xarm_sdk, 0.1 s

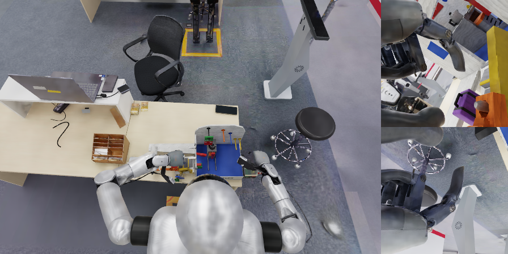R 440 -288 92, 18 25 -95, 98 -6 17, 34, tips 46 121 107, 42 164 117, 15 109 55, -1 115 59, -24 114 57. L 387 140 134, 55 -3 -83, -1 100 -5, 47, tips 44 -115 100, 45 -160 130, 17 -105 64, 1 -110 63, -23 -110 63. Camera -19 39 1316, 47 3 -88, 4 -100 -1
right.set_servo_cartesian([439.9, -288.4, 92.5, 169.7, -15.0, 89.2])
right.set_gripper_position(301)
right.move_thumb(46.4, 121.0, 107.3)
right.move_index(42.1, 164.0, 116.8)
right.move_middle(15.4, 108.9, 54.8)
right.move_ring(-0.7, 115.4, 59.3)
right.move_little(-24.3, 113.9, 57.2)
left.set_servo_cartesian([386.8, 140.3, 134.0, -176.8, 33.4, -177.5])
left.set_gripper_position(434)
left.move_thumb(43.7, -115.1, 99.7)
left.move_index(45.4, -159.8, 129.7)
left.move_middle(16.8, -105.2, 63.9)
left.move_ring(1.2, -109.9, 63.2)
left.move_little(-22.5, -110.1, 62.6)

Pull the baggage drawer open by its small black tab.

right.set_servo_cartesian([463.6, -272.6, 67.1, 175.4, -12.0, 91.8])
right.set_gripper_position(293)
right.move_ring(-0.7, 115.4, 59.2)
left.set_gripper_position(456)
left.move_thumb(43.5, -115.7, 99.0)
left.move_index(45.3, -159.3, 129.7)
